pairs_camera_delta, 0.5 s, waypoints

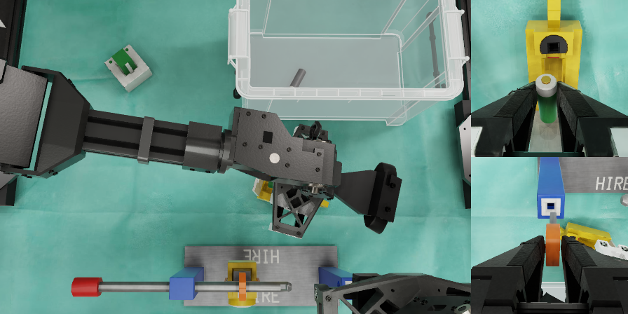R 150 154 437, -1 19 98, -100 0 -1, 9. L 87 48 625, 1 19 98, -27 95 -18, 13. Camera 687, -1 -19 -98

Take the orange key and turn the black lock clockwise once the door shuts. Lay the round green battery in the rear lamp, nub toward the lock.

R: position x=+0 y=+0 z=+0 rotation rx=+0.0 ry=+0.0 rz=+0.1 grip=-9 | L: position x=+0 y=+7 z=-2 rotation rx=+0.0 ry=+0.4 rz=+0.4 grip=-13
